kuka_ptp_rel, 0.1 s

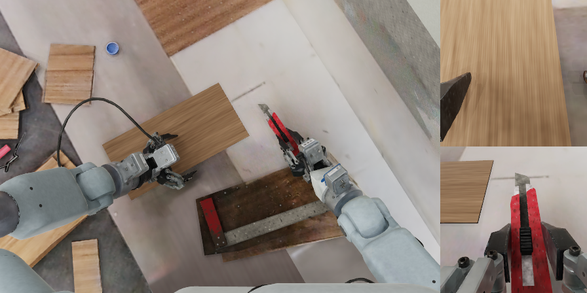R joints -71 68 -3 71 14 8 -7, 411 -73 48, 71 48 -51, 56 -83 -1, 27. L joints 21 -44 84 -69 -50 -19 1, 368 156 20, 38 -60 -71, -87 -49 -5, 95. Camera 125 73 1330, 20 0 -98, 1 -100 0

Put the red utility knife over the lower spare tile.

R: PTP_REL {A1 0.56, A2 -1.79, A3 -1.36, A4 -0.17, A5 -0.58, A6 1.46, A7 -3.87}
R: GRIP(0.0)
L: GRIP(95.7)
